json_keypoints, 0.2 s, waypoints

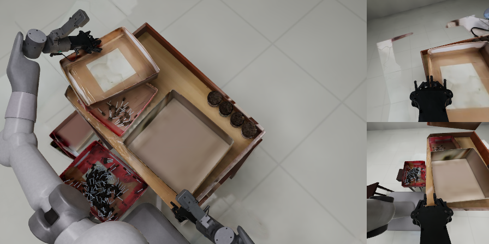R 253 55 139, -5 78 -63, 100 6 -1, 23. L 451 681 192, 76 -12 -64, -20 -98 -6, 3. Camera 173 -54 1351, 23 23 -95, 71 -70 0
{"right": {"points": [259.7, -37.9, 214.3, 231.7, 54.0, 139.2, 274.6, 56.7, 138.8]}, "left": {"points": [359.6, 694.7, 269.3, 448.5, 669.8, 191.8, 452.9, 691.9, 193.0]}}

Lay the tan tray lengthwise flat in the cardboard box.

{"right": {"points": [256.9, -54.2, 215.4, 228.4, 37.5, 140.0, 272.7, 40.2, 139.6]}, "left": {"points": [359.6, 694.5, 269.1, 448.8, 670.9, 191.7, 452.7, 690.5, 192.8]}}
